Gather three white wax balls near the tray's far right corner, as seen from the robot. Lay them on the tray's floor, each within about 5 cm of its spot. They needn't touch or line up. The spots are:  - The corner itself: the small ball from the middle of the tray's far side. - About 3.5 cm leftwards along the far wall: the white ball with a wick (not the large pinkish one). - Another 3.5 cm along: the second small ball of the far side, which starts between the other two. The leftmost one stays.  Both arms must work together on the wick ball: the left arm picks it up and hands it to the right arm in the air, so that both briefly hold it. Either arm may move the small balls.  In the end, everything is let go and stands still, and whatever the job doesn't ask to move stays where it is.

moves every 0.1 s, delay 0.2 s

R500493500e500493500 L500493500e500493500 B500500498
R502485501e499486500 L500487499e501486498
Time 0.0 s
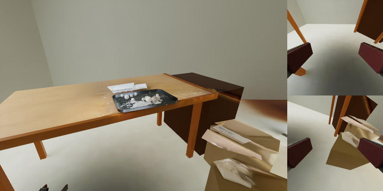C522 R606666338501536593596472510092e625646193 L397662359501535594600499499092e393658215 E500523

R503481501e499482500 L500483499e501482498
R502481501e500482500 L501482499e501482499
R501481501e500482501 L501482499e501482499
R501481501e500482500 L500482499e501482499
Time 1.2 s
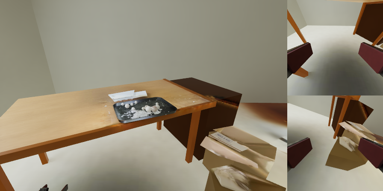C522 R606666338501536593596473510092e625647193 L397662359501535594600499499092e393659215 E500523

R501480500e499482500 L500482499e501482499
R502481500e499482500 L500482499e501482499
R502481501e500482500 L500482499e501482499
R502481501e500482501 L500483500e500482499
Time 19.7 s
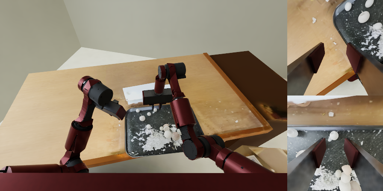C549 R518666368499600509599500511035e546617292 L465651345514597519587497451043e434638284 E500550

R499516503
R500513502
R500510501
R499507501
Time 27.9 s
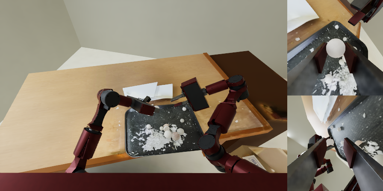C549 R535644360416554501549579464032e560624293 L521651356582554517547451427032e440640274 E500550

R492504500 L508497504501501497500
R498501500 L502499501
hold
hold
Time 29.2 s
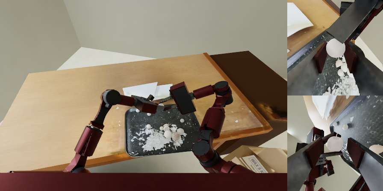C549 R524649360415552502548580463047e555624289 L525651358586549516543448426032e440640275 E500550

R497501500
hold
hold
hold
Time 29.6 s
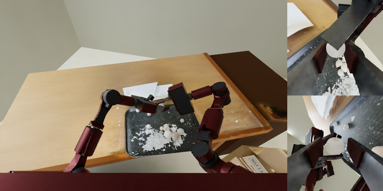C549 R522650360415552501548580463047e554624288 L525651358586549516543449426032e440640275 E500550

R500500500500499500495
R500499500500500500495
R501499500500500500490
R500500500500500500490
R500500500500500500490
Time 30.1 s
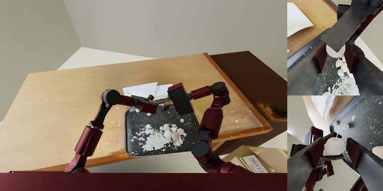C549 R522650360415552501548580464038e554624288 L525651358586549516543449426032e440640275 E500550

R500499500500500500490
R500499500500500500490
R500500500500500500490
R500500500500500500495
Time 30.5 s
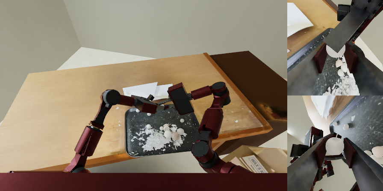C549 R522650360415552501548580464031e554624288 L525651358586549516543449426032e440640275 E500550

R500499500500500500495 L500499500500500499514
R500499500500500500495 L500499500500500500511
R500500500500500500505
hold
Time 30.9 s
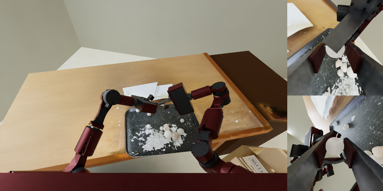C549 R522650360415552501548580464031e554624288 L525650358586548516543448426044e440640275 E500550

R505496500 L496497499
R510494500 L491494498
R519492502499501497500 L481489496
R527490503498502494500 L473486495
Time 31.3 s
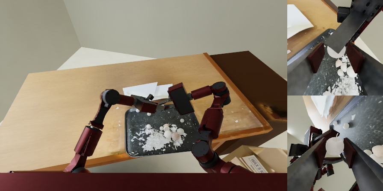C549 R523649359415552500548580464031e555624289 L523649358586548516543449425043e438640275 E500550

R534495507496505485500 L459484494
R538502511493509477500 L448483493
R538507513491510473500 L442485493
R537510514491510472500 L440487494
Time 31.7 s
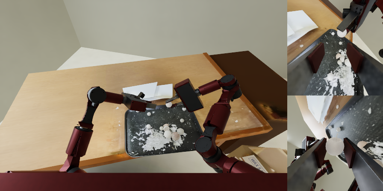C549 R537648362427568502560566454031e559623294 L507642356586548516542449425043e431643276 E500550

R536513514491510472500 L439489494
R535516514491510472500 L439490494
R527522512493508478500 L447492496
R519527509495505485500 L455494497
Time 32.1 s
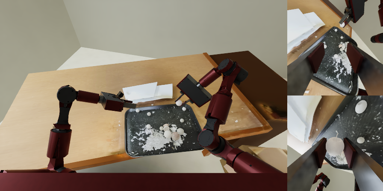C549 R552654367462592499572529437031e562620299 L481637353586548516542449425043e417645276 E500550

R508523504498502492500 L469495497
R499517501 L480497498
R498509499 L491498499
R499502499 L498499500
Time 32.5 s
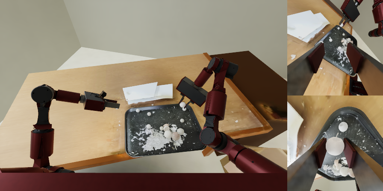C549 R557663370475597497572517432031e564620300 L467636352586549516543449425043e407646277 E500550

hold
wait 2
R497506500
R494513500
R493516499
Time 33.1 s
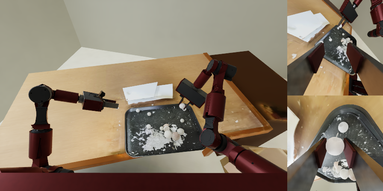C549 R557665370475597497572517432031e564621299 L467635352586548516542449425043e406646277 E500550

R494516499
R496513499
R497510499
R498507500
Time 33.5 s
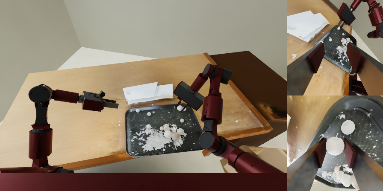C549 R554671370475597497572516432031e564622297 L467635352586548516543449425043e406646278 E500550

R498505500
R499502500
hold
hold
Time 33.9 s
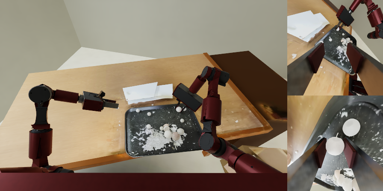C549 R554674370475597497572516432031e563623297 L467635352586548516543449425043e406646278 E500550

hold
R500499500500500500514
R500500500500500500509
hold
hold
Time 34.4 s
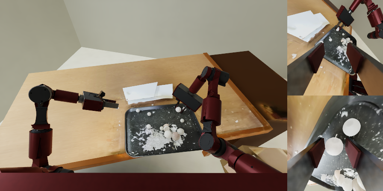C549 R554674370475597497572516432041e563623297 L467635352586548516543449425043e406646278 E500550

hold
hold
hold
hold
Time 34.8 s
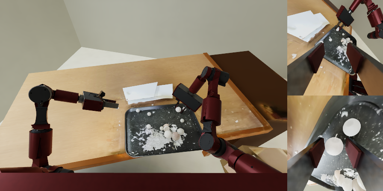C549 R554674370475597497572516432041e563623297 L467635352586548516543449425043e406646278 E500550

R501494500
R502488500
R500477499
R497467499501500499500
R474468495502501495500
R453472490503501492500
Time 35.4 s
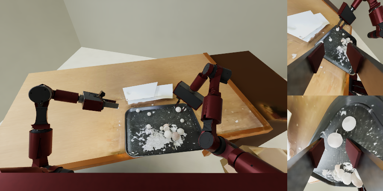C549 R553665369475597497572516433041e560621297 L467635352586548516543449425043e406646278 E500550

R440481487504499492500
R438488486505499492500
R437494486505499491500
R437498486504500491500
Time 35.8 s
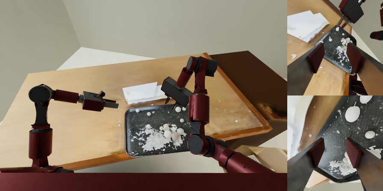C549 R531656365487599503573511432041e547616292 L467635352586549516543449425043e406646277 E500550

R449509490503500493500
R460517494503499495500
R480519497
R494517500
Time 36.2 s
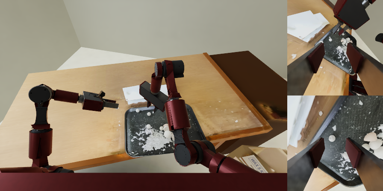C549 R509660361498600508573507432041e537613286 L467635352586548516543449425043e406646278 E500550

R500510501
R501502500
hold
hold
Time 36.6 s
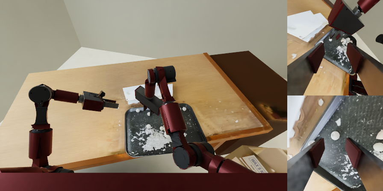C549 R507665360499600508574506433041e536613284 L467635352586549516543449425043e406646278 E500550

R502506502500500500495
R503513505500500500495
R503517505
R502517503
R501514501
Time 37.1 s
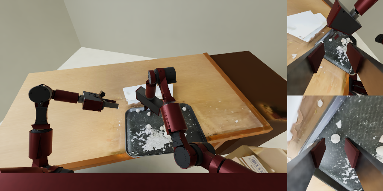C549 R508669362499600509574507433037e537614285 L467635352586548516543449425043e406646277 E500550

R501511501
R500507501
R500505501
R500502500
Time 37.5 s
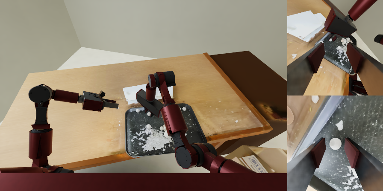C549 R508673363499600509574507433037e538615285 L467635352586548516543449425043e406646277 E500550

hold
hold
hold
R501500500500500500495
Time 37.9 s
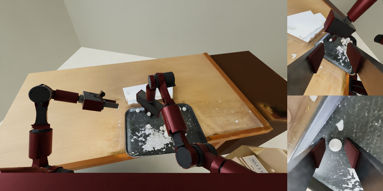C549 R508675363499600509574507433037e538615285 L467635352586549516543449425043e406646277 E500550

R501500500500500500495
R500499500500500500490
R500499500500500500490
R500500500500500500490
R500500500500500500490
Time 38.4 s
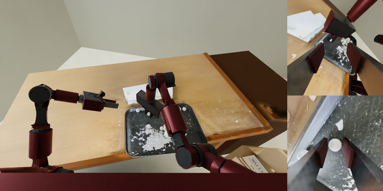C549 R508675362499600509574507433025e538616285 L467635352586549516543449425043e406646278 E500550

R500499500500500500490
R500499500500500500490
R500500500500500500495
R500500500500500500495
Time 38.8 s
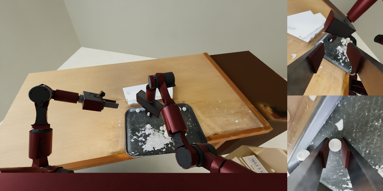C549 R508675362499600508574506433021e538616285 L467635352586549516543449425043e406646278 E500550

R500499500500500500495
R500499500500500500505
R500494500
R500488499
R504476499500501500500
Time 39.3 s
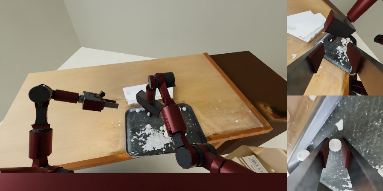C549 R509674362499600508574506433021e538615285 L467635352586549516543449425043e406646278 E500550

R507467499500502499500
R527466503501506498500
R546468506501508497500
R558479507501509497500
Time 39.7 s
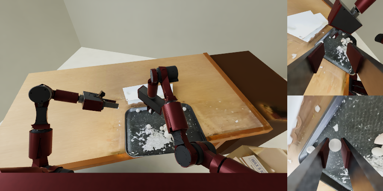C549 R513662362500600509571506430021e539615286 L467635352586549516543449425043e406646278 E500550

R563489508501510497500
R553506508500509497500
R541518508500507497500
R522520504500503499500
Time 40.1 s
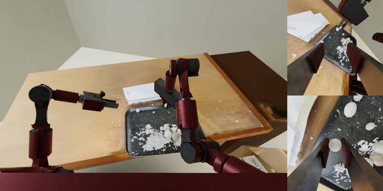C549 R538657366506599510561504421021e544618289 L467635352586549516543449425043e406646277 E500550

R507518502
R501510501
R500502500
hold
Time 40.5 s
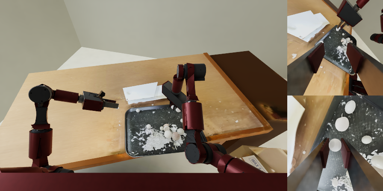C549 R543665367507599509559503420021e548621289 L467635352586549516543449425043e406646278 E500550

hold
R500507501
R501514502
R501517502
R501517502
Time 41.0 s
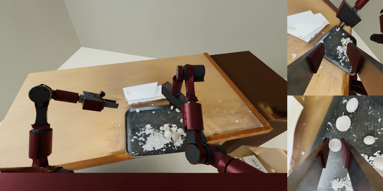C549 R543667367507599509559503419021e549622288 L467635352586549516543449425043e406646278 E500550

R500514501
R500511501
R501507501
R501505500
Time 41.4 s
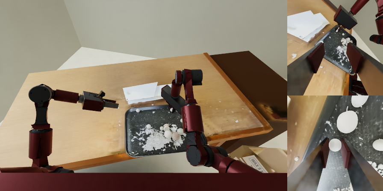C549 R543673368507599509559503420021e550623287 L467635352586549516543449425043e406646278 E500550

R500502500
hold
hold
hold
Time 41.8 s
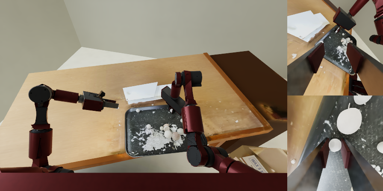C549 R543675368507599509559503420021e550624287 L467635352586549516543449425043e406646278 E500550

R500500500500500500514
R500500500500500500511
hold
hold
